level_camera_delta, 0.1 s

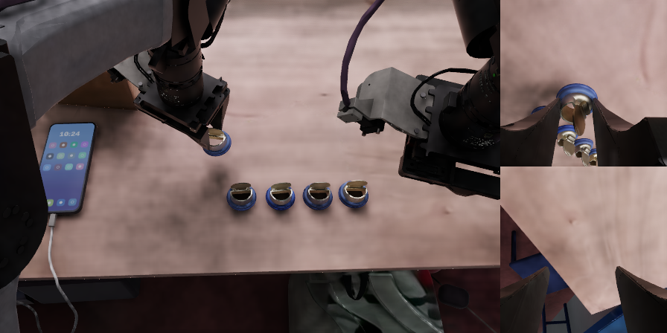R 247 407 250, 2 97 23, 27 -22 94, 66. L -64 485 350, -7 98 17, 48 -12 87, 32. Camera 544, 0 86 52, 100 0 0

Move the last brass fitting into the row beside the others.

R500500500500500500501 L496486463502483501488
